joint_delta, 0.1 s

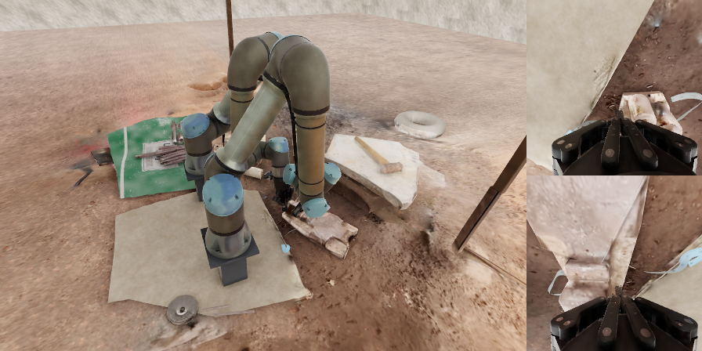R joints 79 -58 140 -157 -73 -132, 334 -81 -127, -21 33 -92, -87 -49 2, 0. L joints 33 -51 146 -198 -96 3, 300 -43 -119, 4 -25 -97, 88 47 -8, 0. Camera -105 -828 732, 29 74 -60, 93 -36 0

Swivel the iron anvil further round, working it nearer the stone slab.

R487512507482533492500 L472531515438557491499
